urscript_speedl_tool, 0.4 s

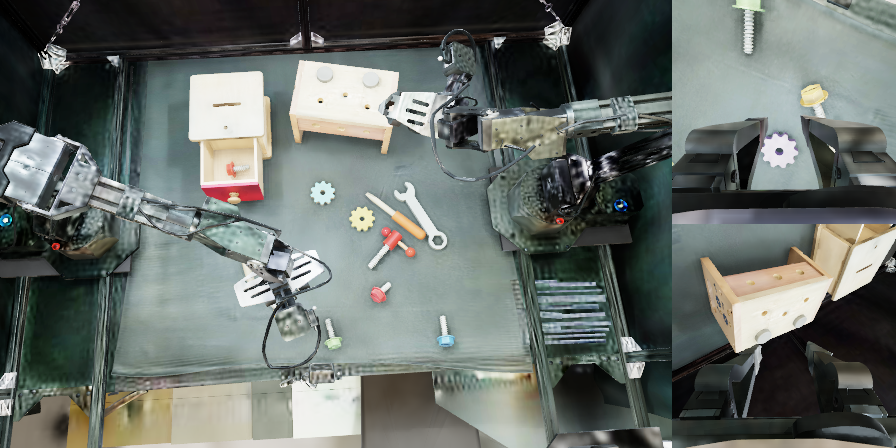R 106 758 437, -50 67 56, -83 -55 -7, 43. L -83 908 141, 11 98 -16, -92 4 -40, 28. Camera 995, 0 96 29, 100 0 0

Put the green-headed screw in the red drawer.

speedl(in_tool([0.000, -0.001, 0.001, 0.01, 0.01, 0.01]), a=5) # right
rq_move(81) # right
speedl(in_tool([0.043, -0.001, 0.015, -0.05, 0.05, 0.17]), a=5) # left
rq_move(128) # left
